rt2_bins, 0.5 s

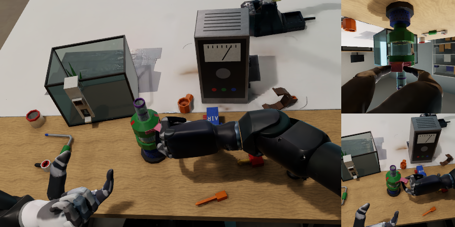R 430 0 127, 52 76 -39, -82 58 3, 17, tips -19 79 180, -21 124 188, -26 87 129, -44 91 126, -64 96 121. L 270 75 239, 60 -26 76, -21 -96 -16, 69, tips 9 82 159, 8 174 162, 19 114 109, 37 109 105, 54 114 103. Camera 12 -189 710, 60 23 -76, 19 -97 -14

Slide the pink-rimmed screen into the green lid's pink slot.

0 128 128 128 128 128 128 255 128 128 128 128 128 128 128 128 128 128 128 128 128 128 128 128 128 128 128 128 128 17 128 128 128 128 128 128 128 128 128 128 128 128 128 128 128
